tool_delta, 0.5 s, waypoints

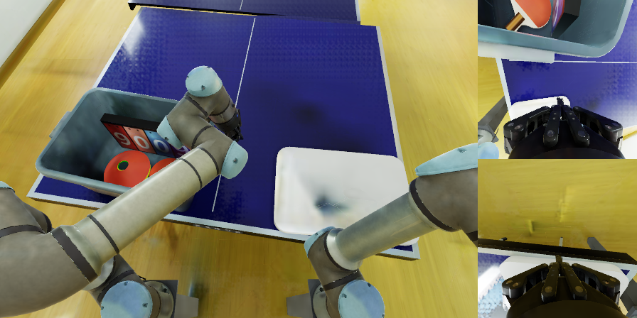R 691 936 365, -35 92 16, -12 13 -98, 1. L -5 717 499, 27 95 17, 14 -21 97, 0. Camera 979, -1 87 50, 100 1 0

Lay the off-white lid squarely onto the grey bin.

R500500500500500500499 L437431692507491495500
